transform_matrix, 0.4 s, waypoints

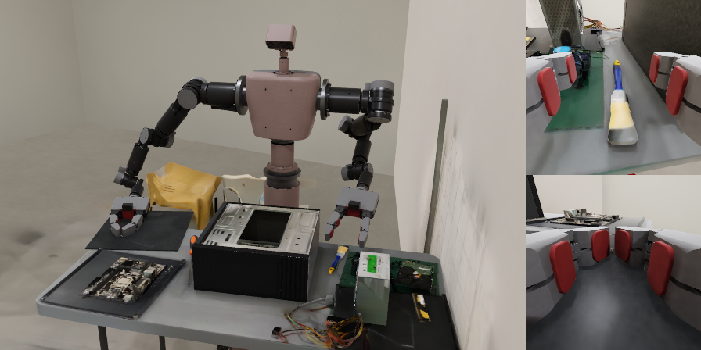R 471 -531 23, 96 28 -9, 28 -96 0, 10. L 412 313 72, 94 -13 -31, -14 -99 0, 106. Camera 2072 432 912, -91 -23 -34, -24 97 0
right matrix: 0.088 0.276 0.957 0.471 0.022 -0.961 0.276 -0.531 0.996 -0.003 -0.091 0.023; gripper: 0.010
left matrix: 0.308 -0.136 0.942 0.412 -0.040 -0.991 -0.130 0.313 0.951 0.003 -0.311 0.072; gripper: 0.106

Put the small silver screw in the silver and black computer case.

right matrix: 0.088 0.275 0.957 0.469 0.025 -0.961 0.274 -0.531 0.996 0.000 -0.092 0.027; gripper: 0.009
